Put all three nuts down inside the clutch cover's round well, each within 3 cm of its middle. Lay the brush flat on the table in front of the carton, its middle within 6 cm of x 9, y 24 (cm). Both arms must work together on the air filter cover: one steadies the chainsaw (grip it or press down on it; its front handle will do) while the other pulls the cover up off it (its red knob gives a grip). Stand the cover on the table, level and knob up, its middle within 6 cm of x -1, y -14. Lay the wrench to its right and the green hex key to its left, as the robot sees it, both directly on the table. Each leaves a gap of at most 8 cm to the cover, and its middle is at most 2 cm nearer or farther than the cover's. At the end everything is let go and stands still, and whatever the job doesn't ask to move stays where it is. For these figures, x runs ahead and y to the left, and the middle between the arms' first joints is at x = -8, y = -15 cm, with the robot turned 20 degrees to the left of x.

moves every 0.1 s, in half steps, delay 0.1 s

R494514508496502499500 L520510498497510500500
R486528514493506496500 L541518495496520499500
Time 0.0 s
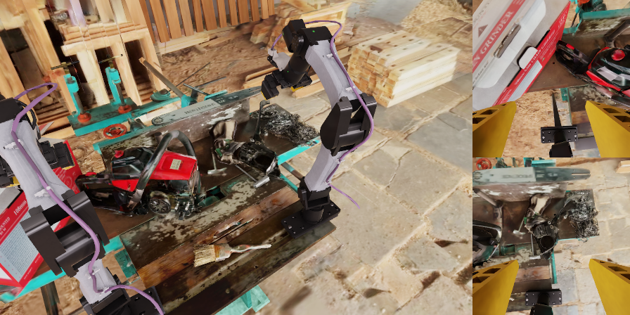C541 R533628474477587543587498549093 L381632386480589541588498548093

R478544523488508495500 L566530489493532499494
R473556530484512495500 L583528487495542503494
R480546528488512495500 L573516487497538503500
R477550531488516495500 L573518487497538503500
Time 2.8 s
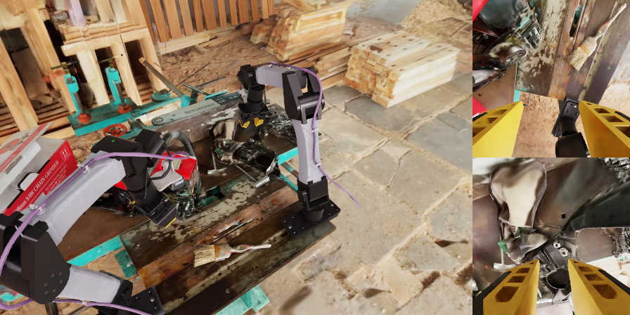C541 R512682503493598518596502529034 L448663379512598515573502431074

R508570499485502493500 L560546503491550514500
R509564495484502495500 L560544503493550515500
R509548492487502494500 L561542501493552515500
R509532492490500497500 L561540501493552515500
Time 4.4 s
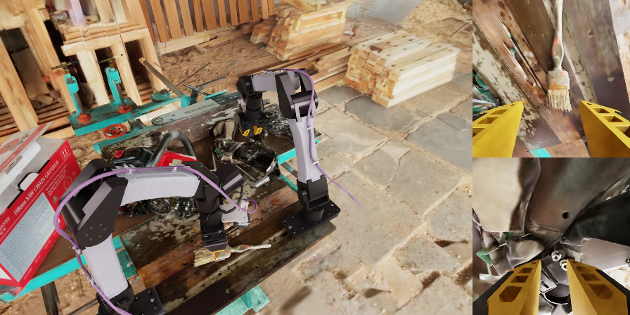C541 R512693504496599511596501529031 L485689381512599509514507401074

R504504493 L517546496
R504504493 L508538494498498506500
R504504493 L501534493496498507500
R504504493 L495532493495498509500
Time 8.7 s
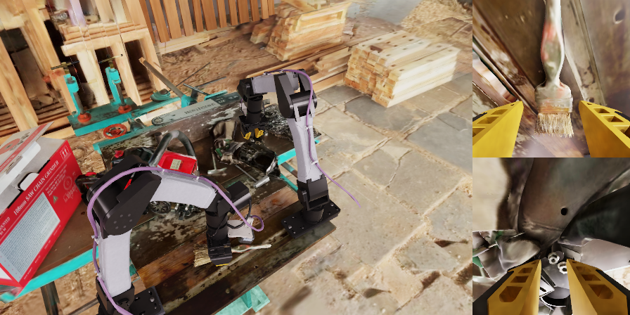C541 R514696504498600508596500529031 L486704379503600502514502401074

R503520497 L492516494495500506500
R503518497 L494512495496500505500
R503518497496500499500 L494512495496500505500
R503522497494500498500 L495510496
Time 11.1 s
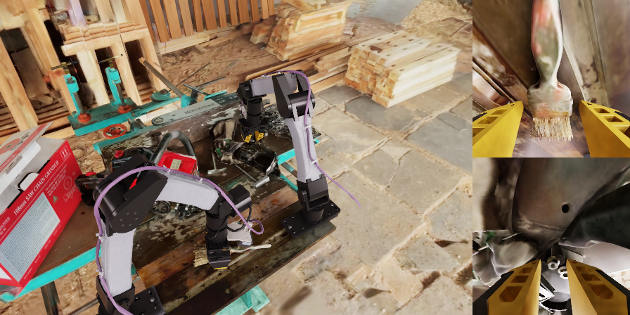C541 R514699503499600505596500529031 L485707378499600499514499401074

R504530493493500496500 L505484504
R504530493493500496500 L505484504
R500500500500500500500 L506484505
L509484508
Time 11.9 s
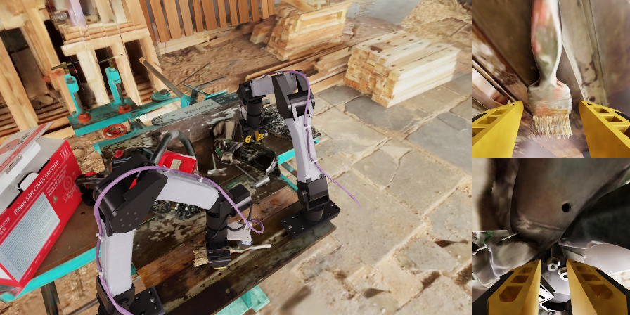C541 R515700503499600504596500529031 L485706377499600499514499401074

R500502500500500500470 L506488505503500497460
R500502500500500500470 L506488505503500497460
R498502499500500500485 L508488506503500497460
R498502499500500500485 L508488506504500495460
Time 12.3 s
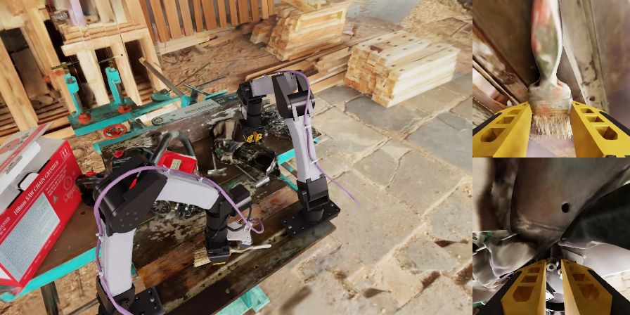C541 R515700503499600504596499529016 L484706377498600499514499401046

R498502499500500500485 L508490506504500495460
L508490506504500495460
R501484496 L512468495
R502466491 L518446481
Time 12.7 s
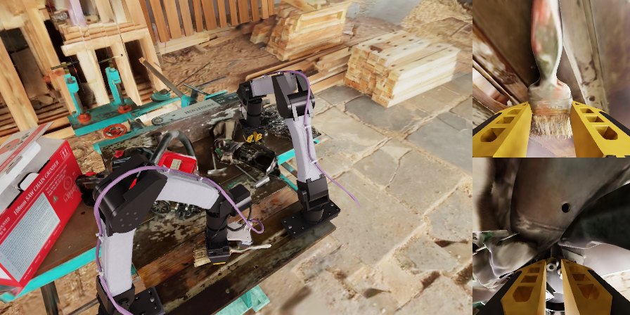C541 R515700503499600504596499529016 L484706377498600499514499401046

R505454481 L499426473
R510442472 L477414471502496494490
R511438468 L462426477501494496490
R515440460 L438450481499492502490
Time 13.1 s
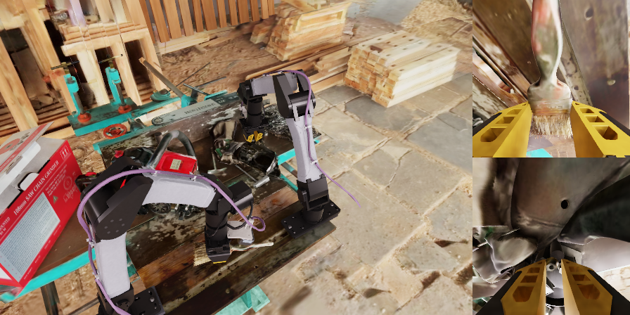C541 R515697501500600503596499529016 L485697374501600501513501401046

R517448457 L417472484496492505490
R521452450 L398484489495490506490
R512460466 L423490494495494503490
R515466463 L428488493
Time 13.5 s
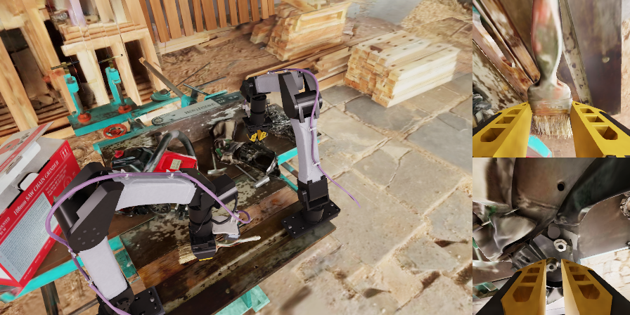C541 R518692495500600502596499529016 L474691372500600500520500402046

R519474458 L425490493497502500490
R523480447 L407490491496500502490
R511476470507500504490 L430490491
R508478481511500506490 L431494490497506500490
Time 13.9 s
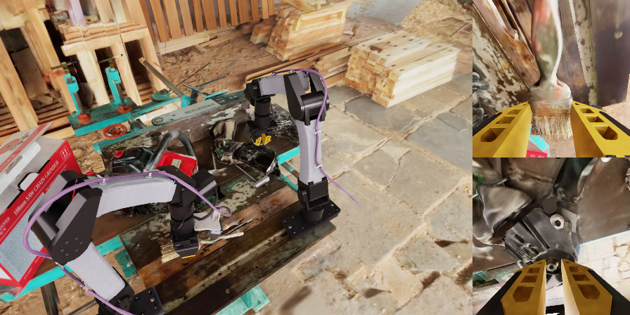C541 R522691486502600499596499529016 L463689372500600500524500403046

R508484481512500505490 L425498488497508500490
R515490469511500506490 L406498488497508500490
R507484485513500506490 L432496488499508502490
R504486493515500507490 L435498488499512502490
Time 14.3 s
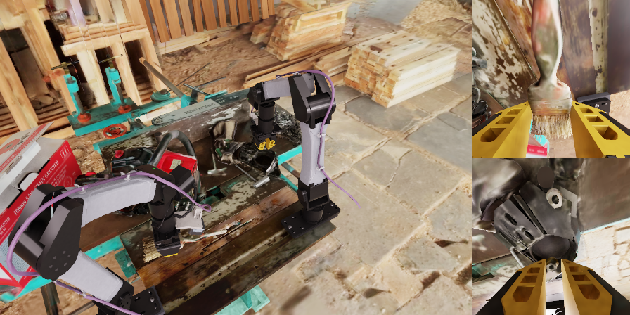C541 R525691480502600498596499529016 L451687372499600500526500404046

R504490495513500506490 L429502486496512502490
R510498485511500506490 L408502486496510502490
R505494494512500505490 L433502487497512500490
R499498504513500506490 L438502488497516500490
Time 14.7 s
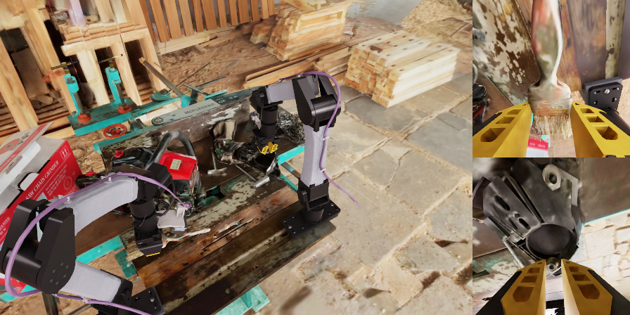C541 R528693475502600498596499529016 L439686372499600501528501404046

R494506513515500507490 L432506488496516499490
R494514513513500506490 L412506490496512499490
R494506513513500506490 L439504489497514497490
R493506518513500506490 L445506494497518497490
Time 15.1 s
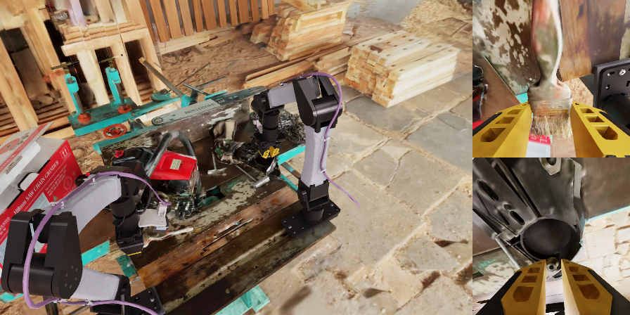C541 R528696473502600499596499529016 L427686373498600500529501404046

R492510516513500506490 L441508503497518497490
R493516515511500506490 L421508511497512497490
R493520515511500506490 L419510524498514499490
R492520516511500506490 L422508542503516497490
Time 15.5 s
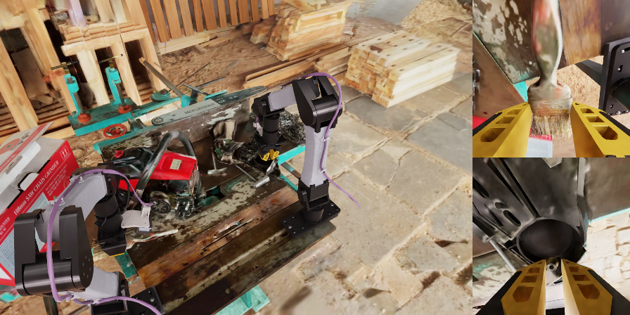C541 R529699473501600500596499529016 L416687372499600496528497404046

R493524515509500505490 L420506556508518499490
R493518515509500505490 L442504548510516500490
R492512516507500504490 L444504550510514500490
R493506515506500502490 L437506555507512501490
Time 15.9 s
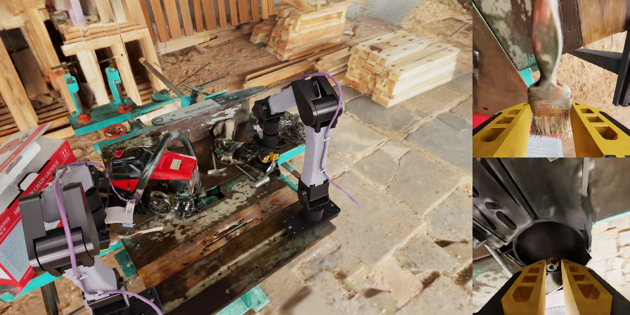C541 R529701473500600502596499529016 L406688376500600495525496403046

R494504513506500502490 L422508563507508501490
R494504513 L441508550507508501490
R494504513 L442512548507510501490
R493504512 L438516550507510501490
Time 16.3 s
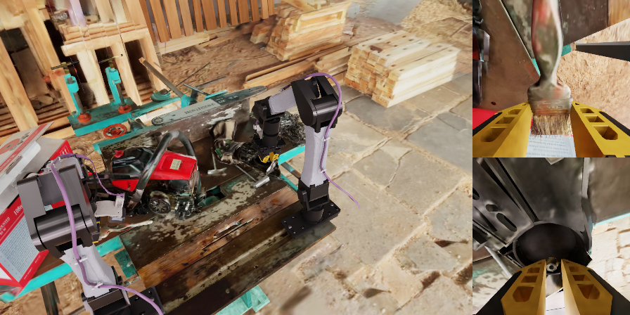C541 R528701474500600503596499529016 L396690383500600496524496403046

R494504511 L438518550506506499490
R494504511 L449532546507506501490
R494504511 L464540538507506501490
R494504511 L474534528507506501490
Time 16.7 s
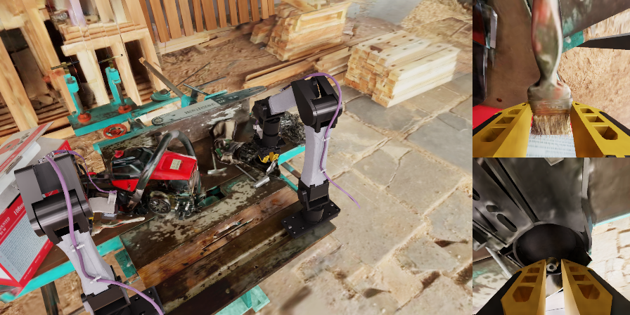C541 R528701474500600503596499529016 L389693389500600496523496403046

R494504511 L480536525507504501490
R495504509 L484538520507504501490
R498504506 L488542518
R497504503 L491540511
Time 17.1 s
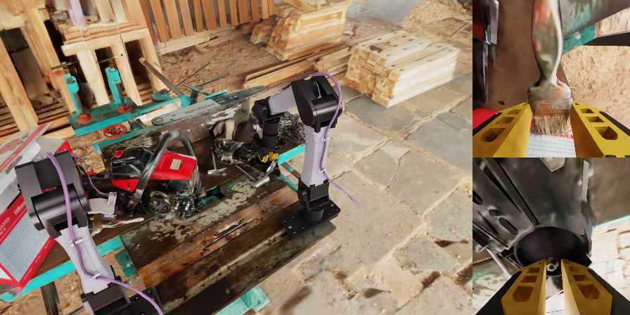C541 R528701475499600504596499529016 L387697392499600498522498403046

L496540505
L497536503
L499536502
L499536502
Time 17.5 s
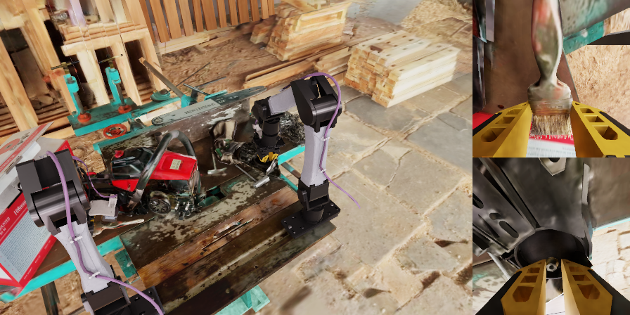C541 R528702475499600504596499529016 L386700394498600499522499403046

L499536502
L502536501
L500532500
L501526498
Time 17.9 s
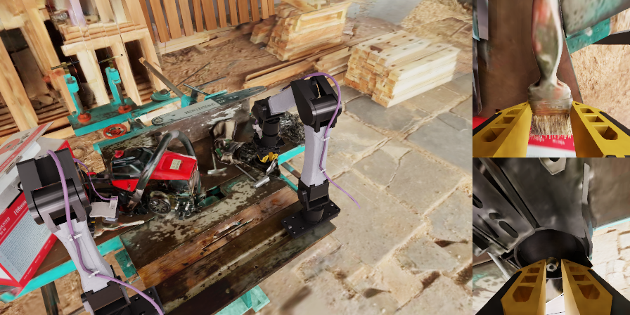C541 R528702475499600504596499529016 L386703394498600499522499403046

L503520497
L503518497
L502518494
L502518494
L502518494
L504520495
L502520494
L504518495
L502518494
L504518493
L504518493
L505518494
L505518494
L504518493
L504518493
L504518493
L504518493
L502518494
L504518493
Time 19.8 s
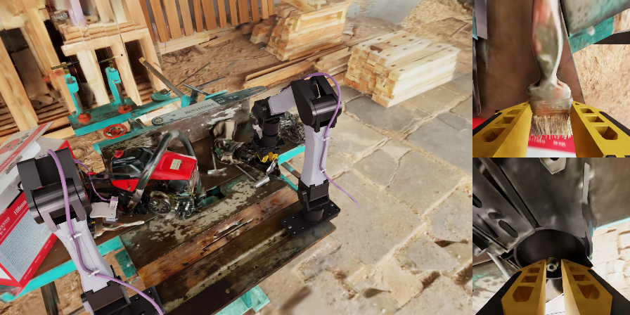C541 R528702475499600504596499529016 L385704395498600499522500403046

L504516495
L503514497
L501512498
L503512497
L503514497
L503512497
L503512497
L503512497
L503512497
L503512497
L503512497
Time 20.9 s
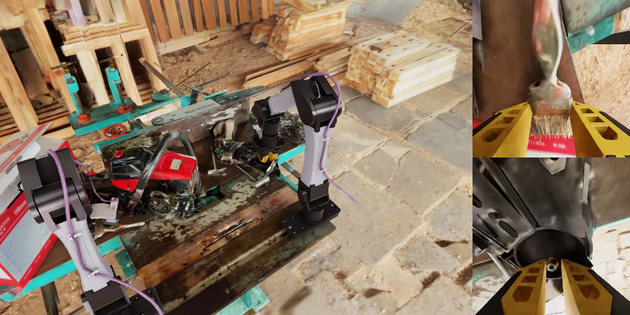C541 R528702475499600504596499529016 L386705394498600499522499402046

L501508498
hold
hold
hold
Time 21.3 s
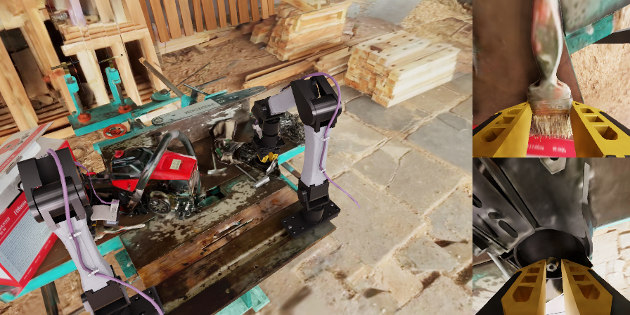C541 R528702475499600504596499529016 L386706394499600498521499402046

hold
hold
hold
hold
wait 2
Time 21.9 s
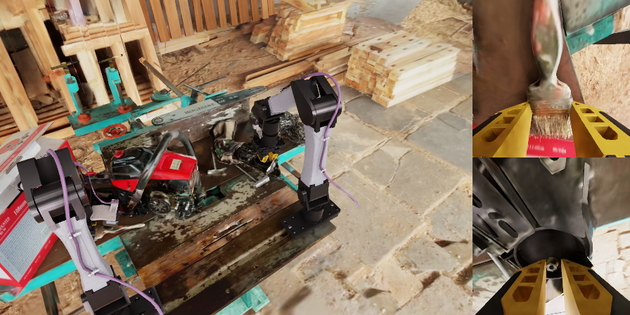C541 R528702475499600504596499529016 L386706394499600499521499402046

hold
hold
R500500500500500500514 L500500500500500500523
R501500498500500500508 L500500500500500500523
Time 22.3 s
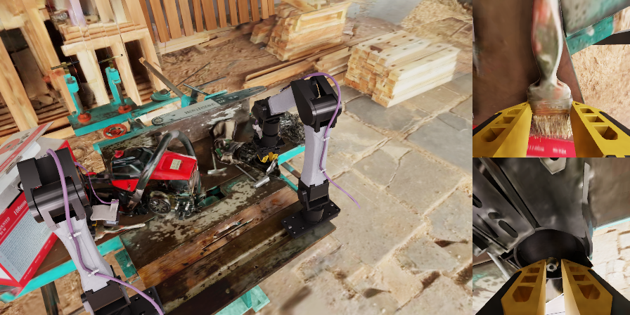C541 R528702475499600504596499529017 L386706394500600499521499402046

R501500498500500500506 L500500500500500500521
hold
hold
hold
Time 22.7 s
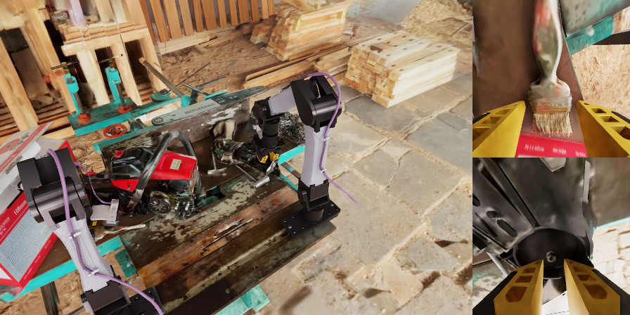C541 R528702475499600504596499529024 L386706394500600499521499402068

hold
R499476502 L501474498
R499452502 L503448497
R497430510502506501500 L508410494498498499500
R494408521503512503500 L511372493503496500500
R490412528506522505500 L520362491509482495500
R493426525506532505500 L535372482510470488500
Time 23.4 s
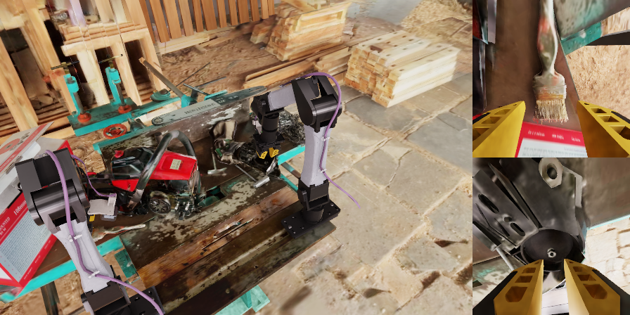C541 R527698476500600503596499528024 L386700394501600498521498402068

R495448522503542505500 L547392471509458479500
R495458525503546505500 L551402469507452475500
R493466533505550507500 L553402473510450475500
R491472536503552505500 L553396476515448476500
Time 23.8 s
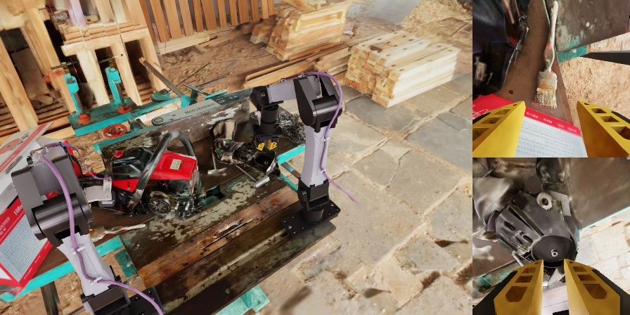C541 R526691480498600507599501513024 L390685392506600504534502406068

R491480539501552506500 L553396479516448477500
R491486539501552506500 L553396479516448474500
R491486539501552506500 L552398483516448474500
R491482539502552507500 L551400488516448474500
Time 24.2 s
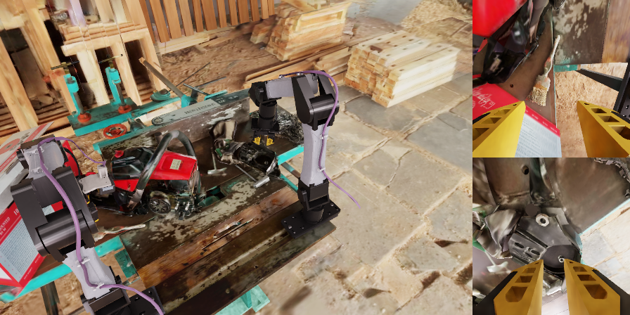C541 R523689486497599510599505487024 L397671389516598515557504418068

R489482542504552508504 L549404496516448474500
R490482544505554507500 L546406504516448474500
R490484544503554505500 L543404520516446477494
R492484545503552505500 L545402534516446480494
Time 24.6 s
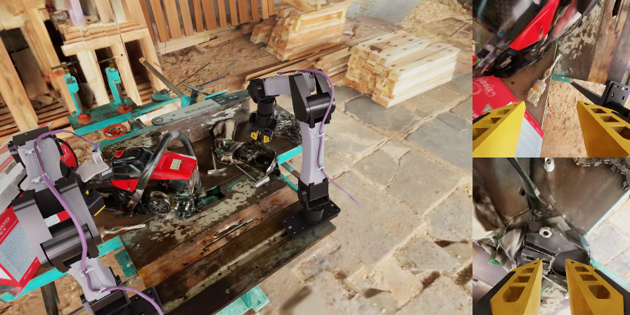C541 R521689492496599512593508464027 L402660390521594526575502433067

R496486533503540503500 L537420528514460486500
R500488528503536503500 L532424539514462489492
R500490528503536500500 L526426550515460491492
R499490530504534501500 L523426557516462493500
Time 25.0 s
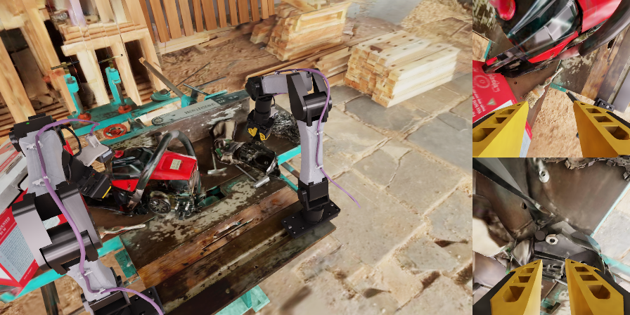C541 R520689495495599513585511448027 L406651395521592534586499449057

R502494530503530500500 L516432565515462494492
R504496524503526497500 L506446565514464496492
R503498525503522497500 L501450565514466499500
R504496524501518496500 L496452559514470501500
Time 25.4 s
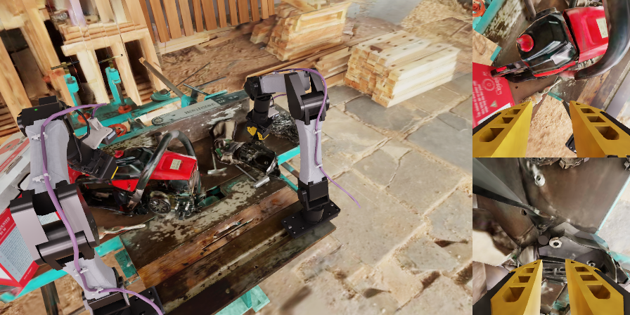C541 R519690497495599513577512438027 L410644403520589540592496461047

R505494522501516496500 L492454551515474504500
R506498521502512494500 L492456545513478506500
R509502515498508493500 L493460541513480506500
R508506512498506493500 L492460538515482507500
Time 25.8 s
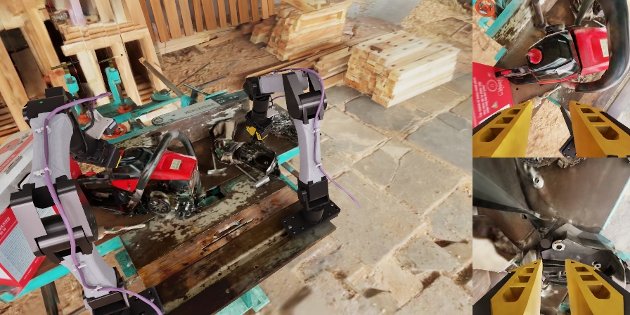C541 R518691499496599512574511433027 L411642408518589542595495470047

R508506512498504493500 L492462535515484507500
R510504510498504493500 L492462535515486507500
R510504510498504493500 L492460538515486507500
R510502510498504493500 L492462535515488507500
